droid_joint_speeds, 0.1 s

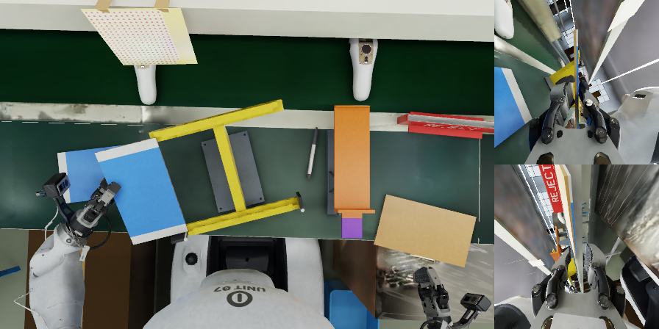R joints 43 69 -59 -57 61 -46 72, 38 -493 4, 96 11 -24, -25 6 -97, 26. L joints 114 -72 -109 -82 -39 -55 -72, 269 302 150, 71 -67 21, -38 -10 92, 6. Camera 298 -12 962, 3 1 -100, 0 -100 -1

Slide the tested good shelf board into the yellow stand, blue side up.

[0.00, 0.00, 0.00, 0.00, 0.00, 0.00, 0.00, 0.78, -0.01, -0.07, 0.02, -0.04, 0.10, 0.02, 0.05, 1.00]
